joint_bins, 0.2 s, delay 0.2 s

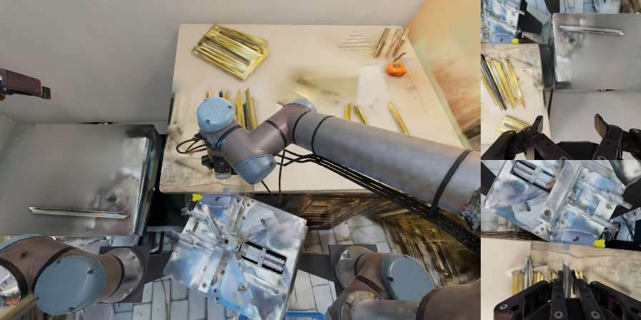R joints 129 -76 109 -123 -90 35, 325 52 112, 1 0 -100, -9 100 -1, 17. L joints 73 -126 112 -101 -82 -15, 369 447 423, 46 0 -89, -1 100 0, 88. Camera 72 9 764, 40 -2 -92, -1 -100 1

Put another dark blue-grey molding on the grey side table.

137 144 108 132 127 110 1 128 128 128 128 128 128 255
